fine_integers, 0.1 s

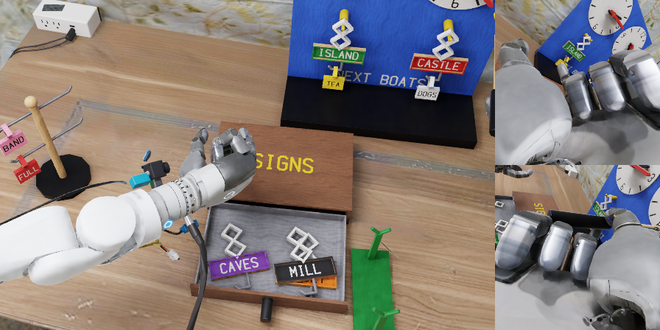R 672 -252 288, 57 81 13, 10 -23 97, 11, tips -38 -150 230, -39 -172 232, -15 -140 134, 6 -140 130, 26 -146 123. L 622 145 169, 97 25 0, 25 -97 0, 50, tips -46 141 226, -46 203 228, -16 156 126, 5 157 121, 24 162 112. Camera 36 -18 883, 59 12 -80, 20 -98 0
67215,-25188,28754,7572,17350,21262,1127,-3829,-14986,22994,-3905,-17158,23191,-1494,-13994,13390,600,-14032,13005,2558,-14551,12260,62242,14463,16863,-20851,-2636,-20825,4977,-4617,14136,22633,-4608,20297,22752,-1599,15596,12613,485,15673,12124,2386,16210,11209

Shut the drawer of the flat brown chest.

68870,-24970,29053,7631,17346,21263,0,-3867,-14925,23024,-3901,-17143,23186,-1495,-13996,13388,604,-14022,13017,2558,-14553,12259,62244,14461,16855,-20849,-2639,-20822,5181,-4608,14167,22631,-4583,20228,22747,-1599,15596,12613,487,15670,12129,2386,16210,11209
